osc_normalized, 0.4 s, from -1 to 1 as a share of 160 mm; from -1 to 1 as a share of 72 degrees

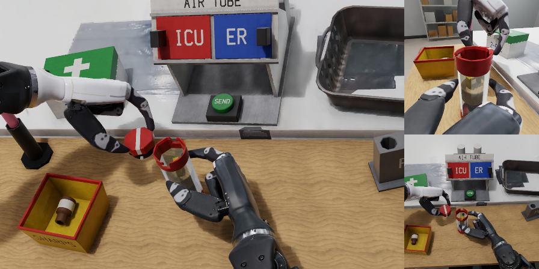R 438 69 53, 23 96 -13, 97 -23 0, 41, tips 8 88 167, 8 148 177, -5 102 119, -25 104 120, -43 106 119. L 474 134 76, -25 -39 -89, 88 -47 -4, 40, tips -17 84 166, -18 146 177, -2 100 118, 18 103 120, 36 106 119. Camera 18 -210 693, 58 31 -76, 22 -95 -22

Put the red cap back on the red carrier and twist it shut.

[0.000, 0.000, 0.000, 0.000, 0.000, 0.000, 1.00, 0.000, 0.000, 0.000, 0.000, 0.000, 0.000, 0.000, 0.000, 0.000, 0.000, 0.000, 0.000, 0.000, 0.000, 0.000, -0.137, -0.313, 0.257, 0.018, -0.018, -0.151, 1.00, 0.000, 0.000, 0.000, 0.000, 0.000, 0.000, 0.000, 0.000, 0.000, 0.000, 0.000, 0.000, 0.000, 0.000, 0.000]
